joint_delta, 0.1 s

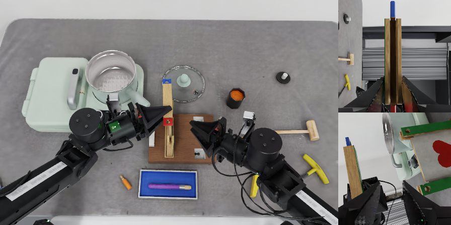R joints 32 57 32 13 -22 92, 273 -66 217, 58 77 -26, -26 -12 -96, 26. L joints -32 76 39 38 33 -89, 295 6 262, 43 -90 0, 0 0 100, 18. Camera 8 12 849, 44 -2 -90, 1 -100 3

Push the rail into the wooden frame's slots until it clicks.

R466544507617429479501 L500500500500500500482
